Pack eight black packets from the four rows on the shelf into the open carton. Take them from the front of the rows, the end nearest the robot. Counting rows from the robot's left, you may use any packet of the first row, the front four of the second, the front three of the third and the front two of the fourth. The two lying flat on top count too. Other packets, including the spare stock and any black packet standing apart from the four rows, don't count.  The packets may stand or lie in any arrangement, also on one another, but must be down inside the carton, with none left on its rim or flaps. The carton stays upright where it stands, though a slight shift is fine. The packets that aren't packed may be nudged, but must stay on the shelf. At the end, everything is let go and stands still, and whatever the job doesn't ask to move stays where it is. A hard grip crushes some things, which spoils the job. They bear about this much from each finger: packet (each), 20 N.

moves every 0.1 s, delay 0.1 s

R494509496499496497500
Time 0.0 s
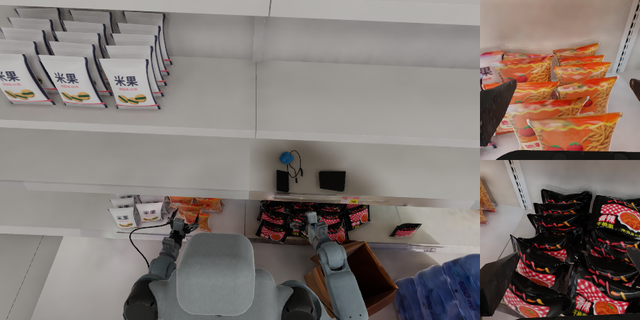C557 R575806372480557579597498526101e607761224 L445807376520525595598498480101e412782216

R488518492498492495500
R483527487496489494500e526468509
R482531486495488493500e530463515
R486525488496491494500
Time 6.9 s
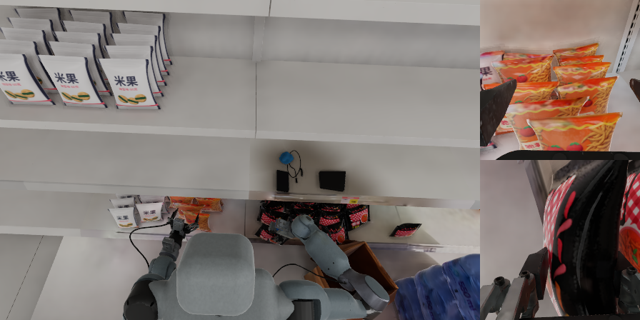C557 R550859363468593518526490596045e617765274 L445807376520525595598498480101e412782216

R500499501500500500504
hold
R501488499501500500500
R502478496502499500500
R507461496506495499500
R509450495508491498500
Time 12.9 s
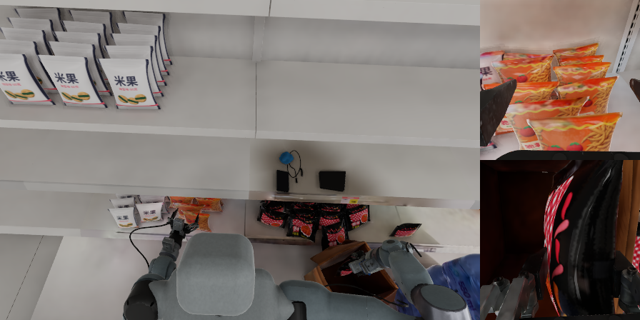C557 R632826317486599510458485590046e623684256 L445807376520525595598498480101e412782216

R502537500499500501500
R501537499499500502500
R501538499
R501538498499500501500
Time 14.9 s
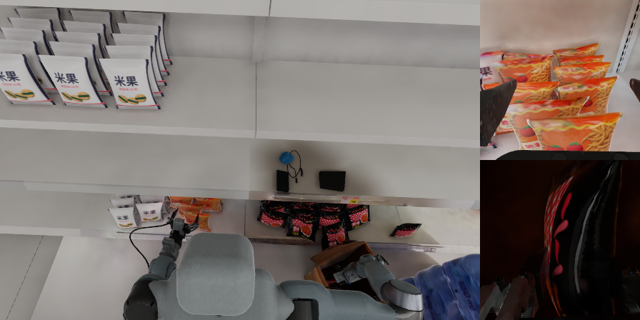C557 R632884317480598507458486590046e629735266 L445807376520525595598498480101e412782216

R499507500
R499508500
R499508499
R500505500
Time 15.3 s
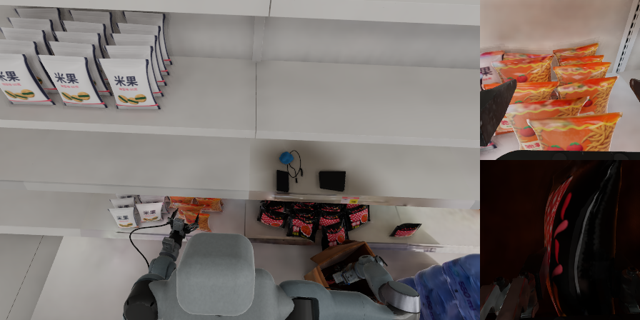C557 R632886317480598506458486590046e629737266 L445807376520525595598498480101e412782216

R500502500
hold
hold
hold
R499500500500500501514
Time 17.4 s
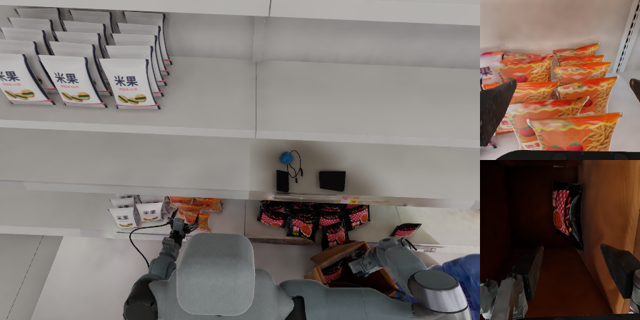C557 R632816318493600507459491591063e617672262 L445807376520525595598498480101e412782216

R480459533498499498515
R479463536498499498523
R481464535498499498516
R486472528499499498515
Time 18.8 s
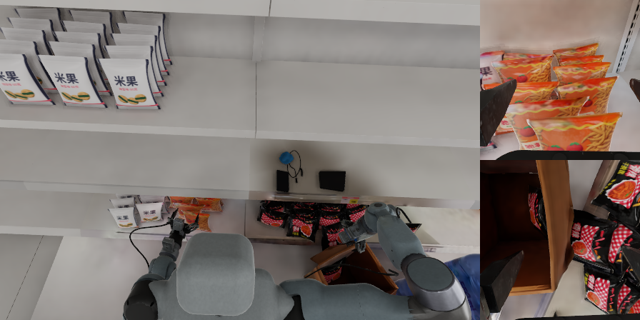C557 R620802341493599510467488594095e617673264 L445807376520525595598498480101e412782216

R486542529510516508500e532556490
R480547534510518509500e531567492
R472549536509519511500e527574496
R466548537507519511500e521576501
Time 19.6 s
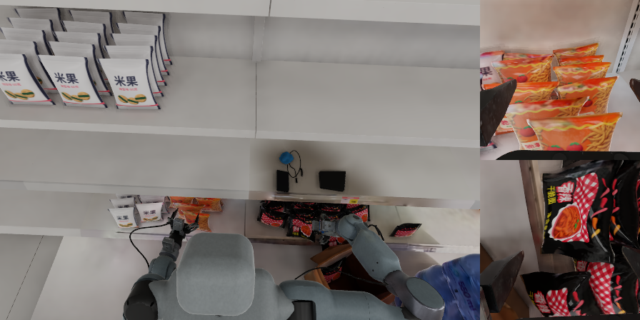C557 R597835365480593531516471595095e631719264 L445807376520525595598498480101e412782216

R480513514501505504500e498526506
R492505505e499511503
R499501502
hold
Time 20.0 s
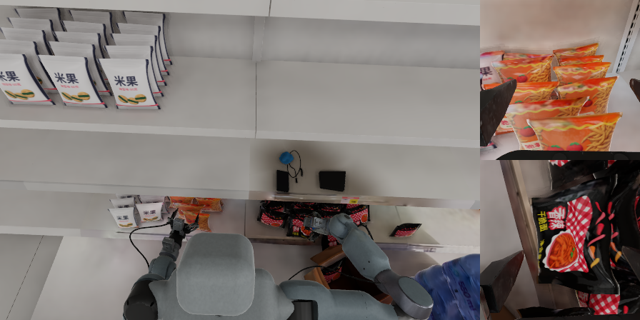C557 R592838368478592533521471594095e630729266 L445807376520525595598498480101e412782216

hold
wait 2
R499508505499500500500
R499515511498499501500
R498518514498499501505
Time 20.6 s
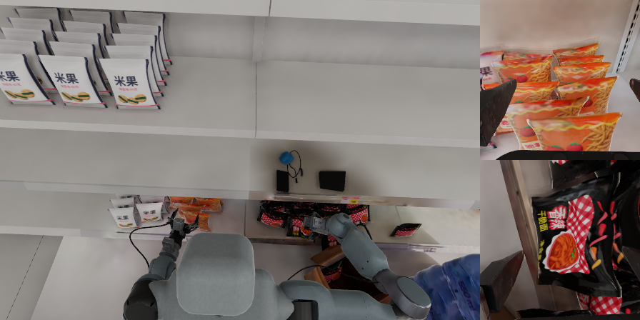C557 R591843370477592531520473594095e629734268 L445807376520525595598498480101e412782216

R500517514498500501505
R499512508
R501511503
R501512500
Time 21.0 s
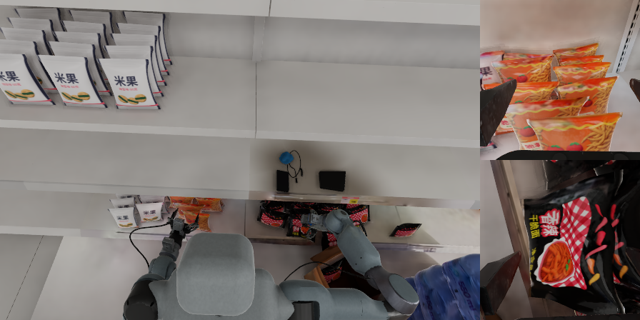C557 R591848373476593530520475595099e628742271 L445807376520525595598498480101e412782216

R499512499
R499510498
R499508498499499500500
R499508498
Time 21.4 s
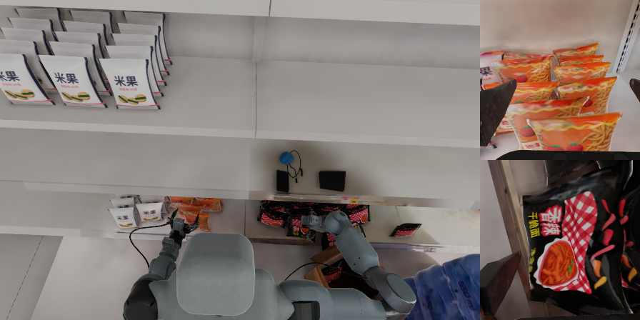C557 R591851372476593529520476595099e627744272 L445807376520525595598498480101e412782216

R499508499498500501500
R499508499
R499505499
R500504498
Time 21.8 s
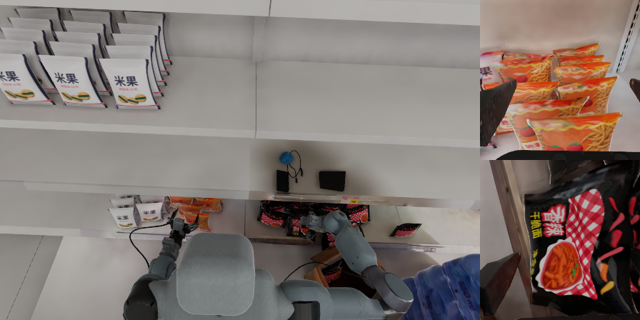C557 R591853372476593528520477595100e626745272 L445807376520525595598498480101e412782216

R500502498
R499502499
R499502499
R499502499
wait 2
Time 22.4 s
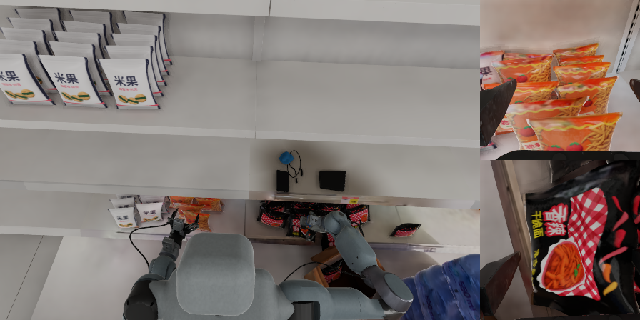C557 R591854372476593527520477595100e626746273 L445807376520525595598498480101e412782216

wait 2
R499501496497500500500
R498501492495500501500
R498503492495500502500
R499506493494500502500
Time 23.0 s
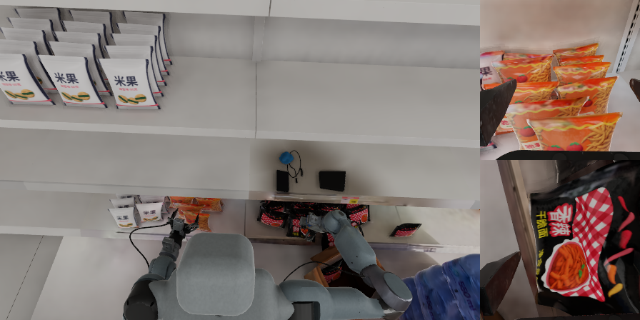C557 R590855369474594521520484597100e625748274 L445807376520525595598498480101e412782216

R501510496492500502500
R502512499492500502500
R503514501492500502500
R504512501492500501500
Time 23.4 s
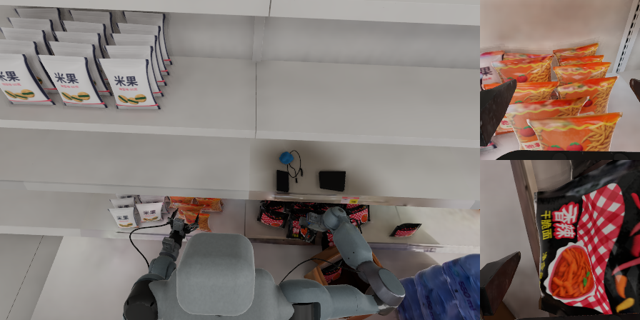C557 R590860368472595509519496598100e623752279 L445807376520525595598498480101e412782216

R504507502495501501500
R504502502498501500494
R503501500499500500494
R502499501500500500489
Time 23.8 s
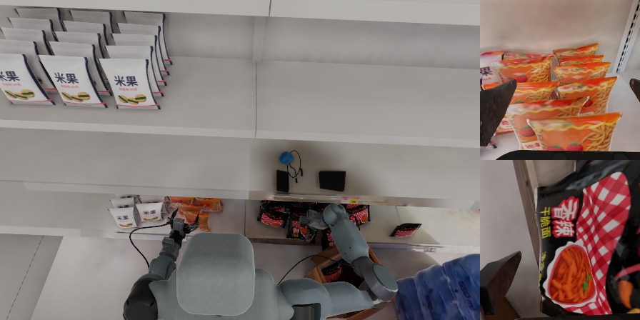C557 R590862368471596506520500598096e621755282 L445807376520525595598498480101e412782216

R502498501500500500489
R501498502500500500489
R501498502500500500489
R501498501500500500489
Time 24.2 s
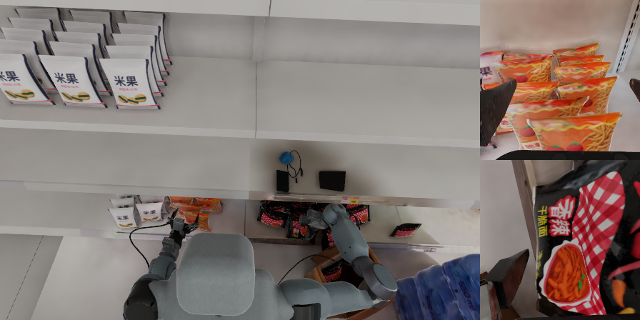C557 R590861369471596506520499598081e621755282 L445807376520525595598498480101e412782216

R501498501500500500489
R502498501500500500489
R502498501500500500489
R501499501500500500489
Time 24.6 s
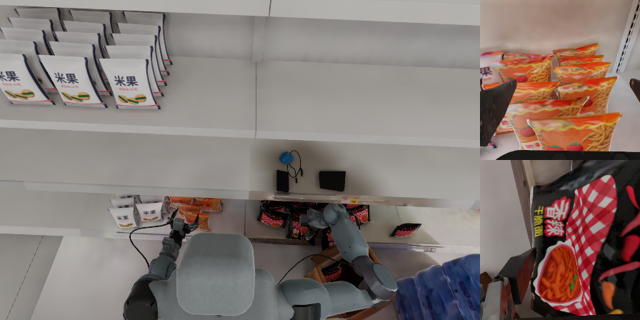C557 R591861369471596506520500598067e621755282 L445807376520525595598498480101e412782216

R501498502500500500489
R501498502501500500489
R501498502501500500489
R501496502500500500489
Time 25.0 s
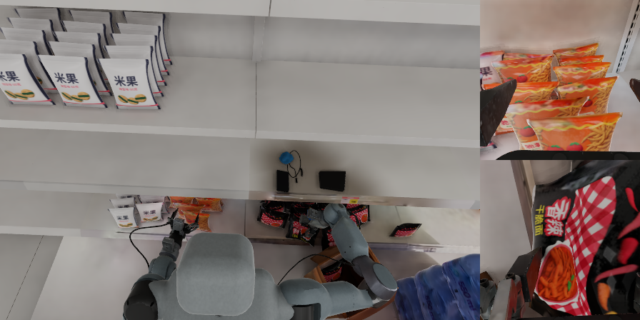C557 R591861369471596506520499598059e621755282 L445807376520525595598498480101e412782216

R501494503500500500489
R502493504501500499489
R502492503501501499489
R502494503501501500489
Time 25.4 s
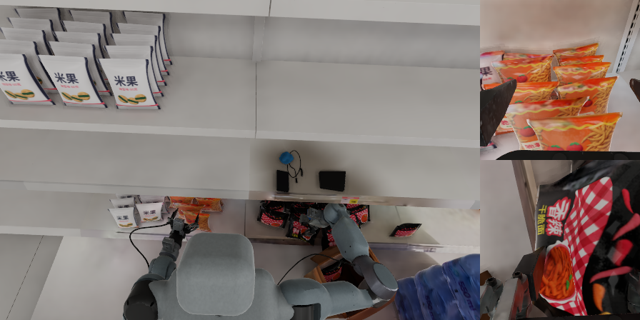C557 R591859370472596506520500598050e622754282 L445807376520525595598498480101e412782216

R502496503501500500489
R501498502500500500489
R501498502500500500489
R502498502501500500489
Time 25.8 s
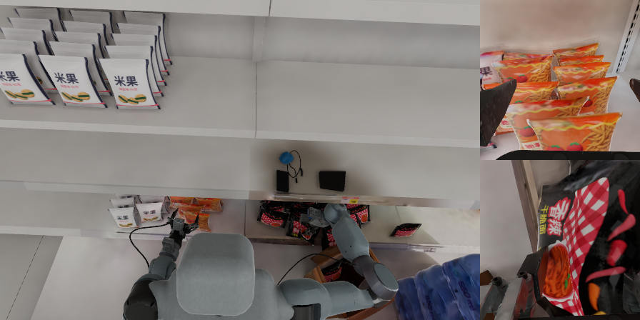C557 R591858370471596506520500598047e622754282 L445807376520525595598498480101e412782216

R502499502501500500494
R501499501500500500494
R501499501500500500494
R501499501500500500504
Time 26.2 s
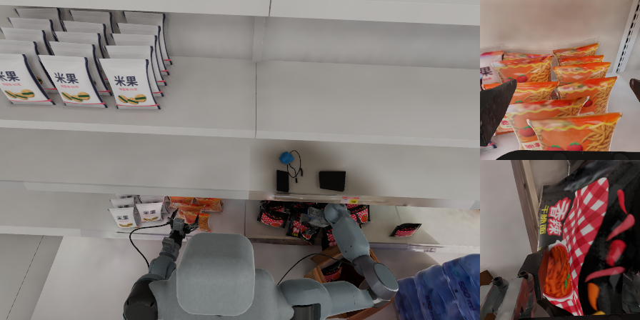C557 R591858370471596506520499598047e622753281 L445807376520525595598498480101e412782216

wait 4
R500490498502500499500
R500479496505499499500
R501470496511496499500
R501467495516494498500
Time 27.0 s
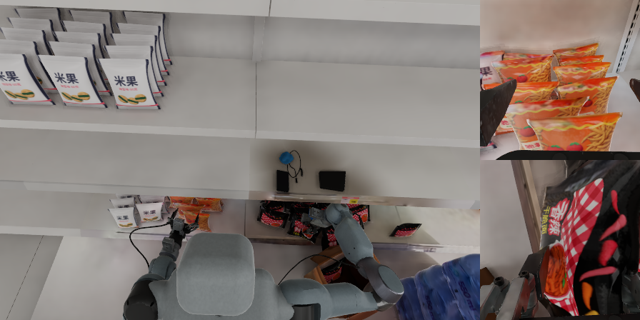C557 R593849370473595517517487598045e626744275 L445807376520525595598498480101e412782216

R500466493518493497500
R497466492517492498500
R499465490516492497500
R504463489516492496504
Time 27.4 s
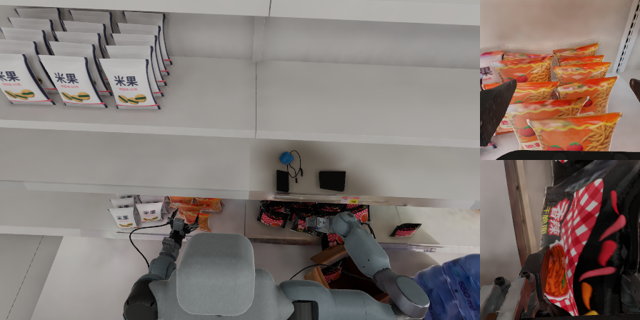C557 R594836369474589537509464593045e630724266 L445807376520525595598498480101e412782216

R512460481510491495500
R519460474504490493500
R529461473498490491500
R533465471493491491500
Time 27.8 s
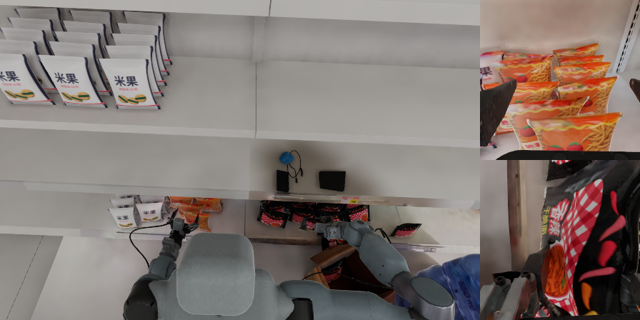C557 R604818360477589539490458590044e627696261 L445807376520525595598498480101e412782216

R537465472491492491500
R538463475492492490500
R536464472492492490500
R533465467492491491500
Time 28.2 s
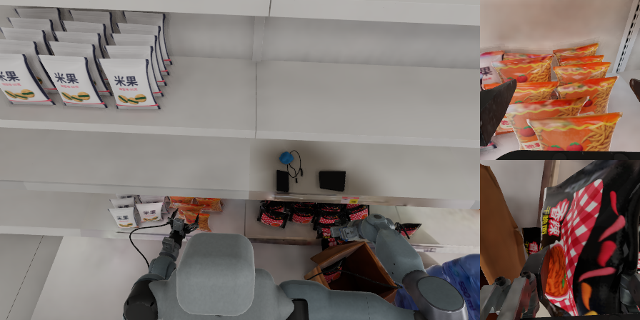C557 R617805350484595527476469592044e622681258 L445807376520525595598498480101e412782216

R524474469493492493500
R516483474494495495500
R509489478495496497500
R507491482497496498500
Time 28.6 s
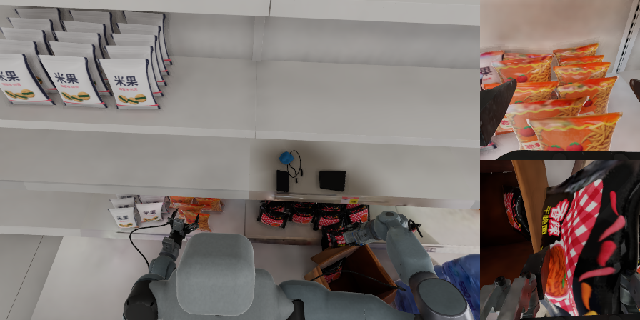C557 R625797340490598518465479591044e616672255 L445807376520525595598498480101e412782216

R505493485497497499500
R502497491
R503497493499499499500
R503497492499499499500
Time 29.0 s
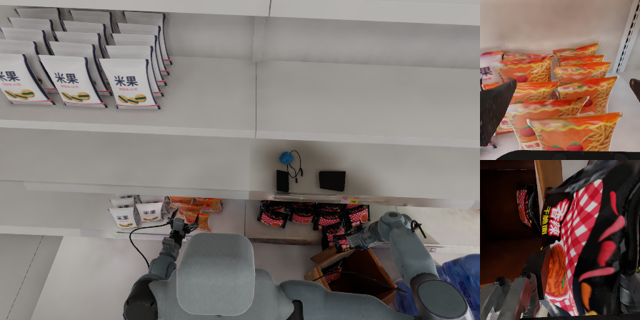C557 R626795336491598516461482590044e614669254 L445807376520525595598498480101e412782216

R502496492498499499500
R501497493
R502497493499498499500e499501494
R502497492e500502493
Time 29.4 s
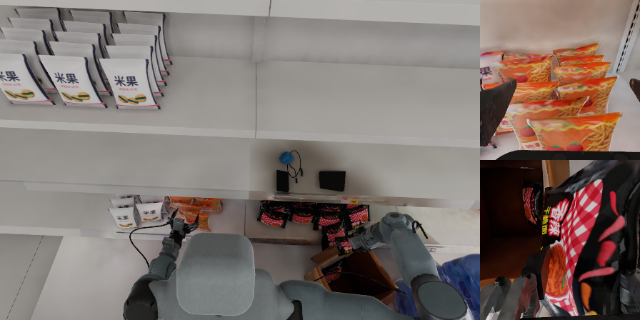C557 R628793334492599514459484590044e613668253 L445807376520525595598498480101e412782216

R501498494499499500500
R500500496
R500500498
hold
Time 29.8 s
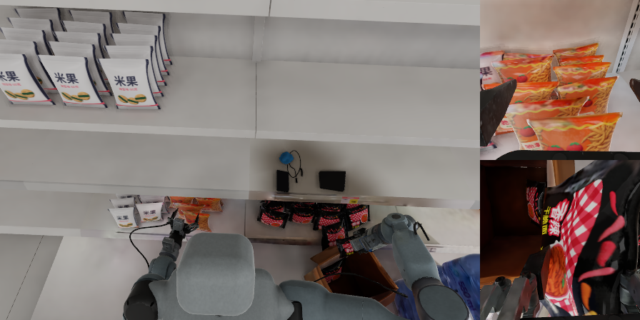C557 R628792333492599513458485590044e613668251 L445807376520525595598498480101e412782216

hold
R502508489498500500508
R503515480
R504522473497500501500
R503525472496500502500
R503526472496500502500
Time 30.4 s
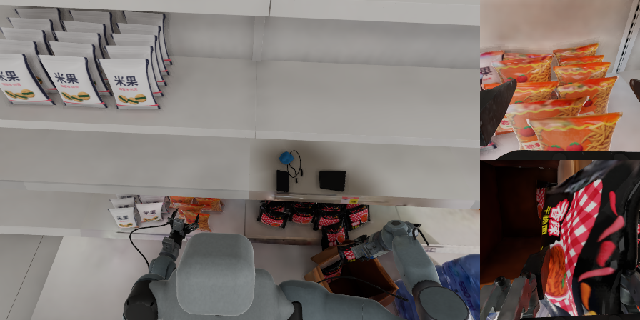C557 R630800324492599509457488590044e614669251 L445807376520525595598498480101e412782216

R504529476497501501500
R504532480498501501500
R503534482498500502500
R503521489
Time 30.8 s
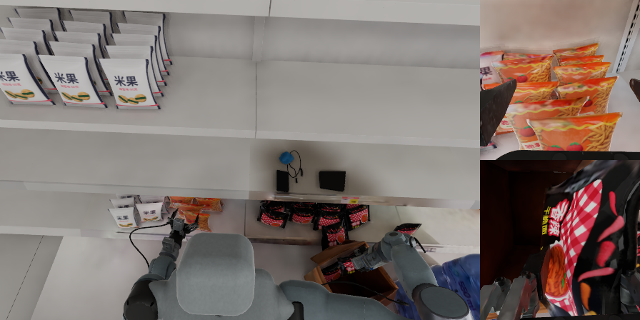C557 R632813315490599505457491590044e617674252 L445807376520525595598498480101e412782216

R503522492498501501500
R504530492
R503538488498501502500
R503523492
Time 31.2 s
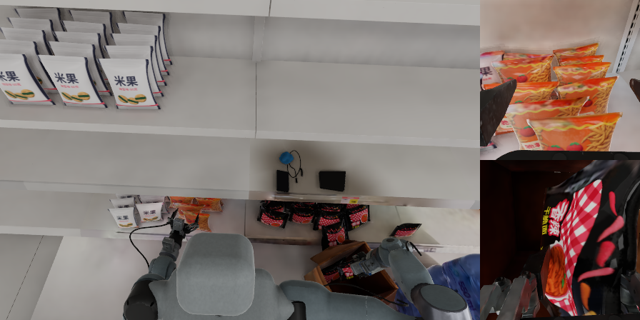C557 R633823312489599504458492590044e621680254 L445807376520525595598498480101e412782216

R504523493498500501500
R504530492
R502538489498501502500
R503523492
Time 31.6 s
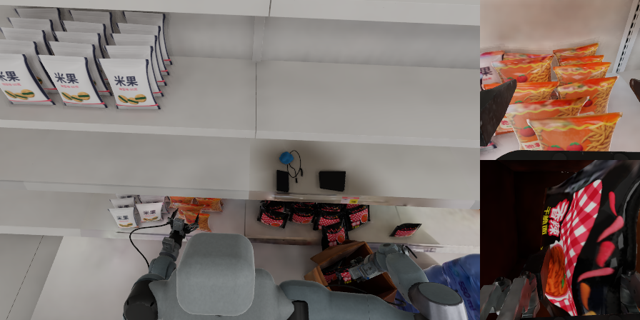C557 R634835309487599501458493590044e625689257 L445807376520525595598498480101e412782216

R504523493499500501500
R505530492499500501500
R503537487497501502500
R504523492
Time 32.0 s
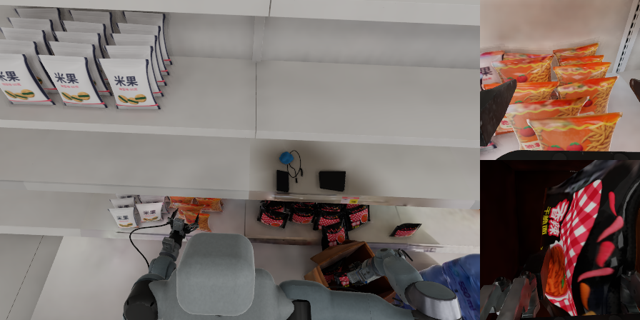C557 R636845307486599500458494590044e628696260 L445807376520525595598498480101e412782216

R504523494
R503531493499500501500
R502538490
R503523493
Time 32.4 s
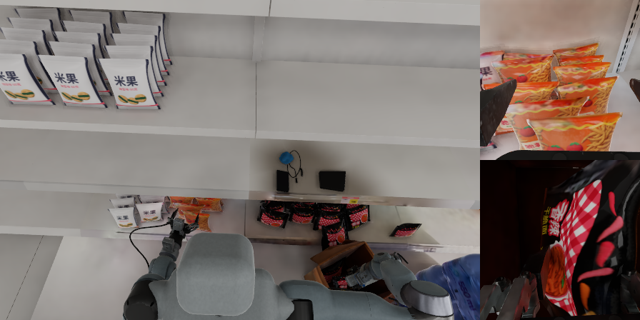C557 R637858304484599498458495591044e630707262 L445807376520525595598498480101e412782216

R503523496
R502531498
R499539497499500501500
R502524497
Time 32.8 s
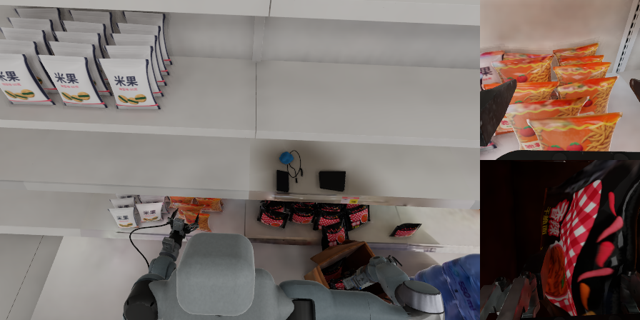C557 R637869304484599498458495590044e631717264 L445807376520525595598498480101e412782216

R503522498
R502525499
R498527499
R501520498
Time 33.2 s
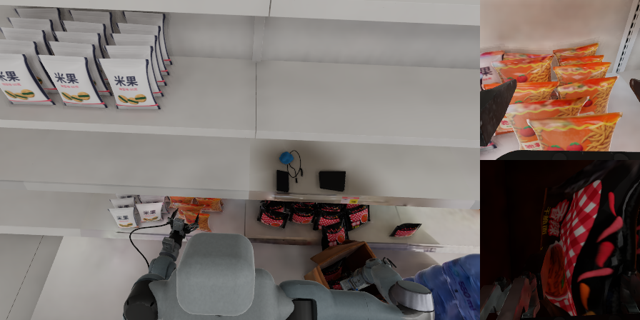C557 R637878304484599498458495590044e631725265 L445807376520525595598498480101e412782216

R503516498
R502514498
R500512498
R500509498
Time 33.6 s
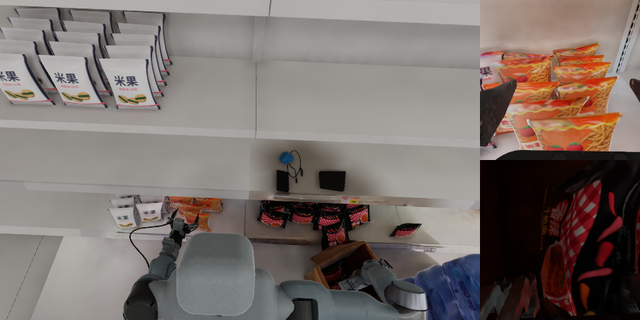C557 R637883304484599498458495591044e630730266 L445807376520525595598498480101e412782216

R500508498
R500508498
R499508498
R499508498
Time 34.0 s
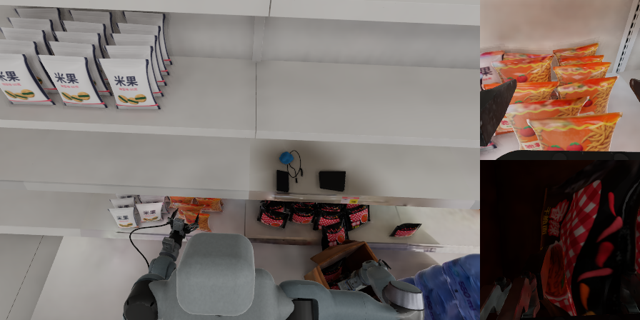C557 R638885304484599498458495591044e630733266 L445807376520525595598498480101e412782216

R499506498
R497504498
R497502498
R497501498
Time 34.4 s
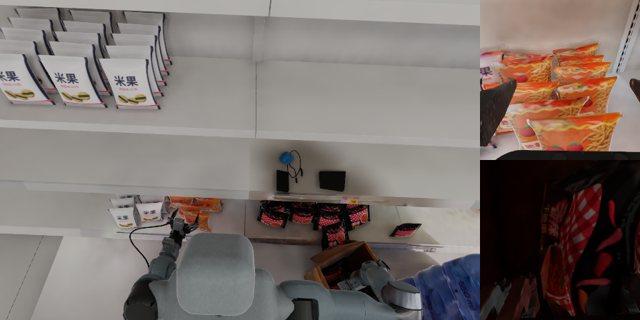C557 R638887304484599498458496591044e629734267 L445807376520525595598498480101e412782216

R497501498
R498502498
R498501499
R498501499
R498501499
R498501499
R498501499
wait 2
R499500499500500500514
R499498499500500500511
R501486500500500500507
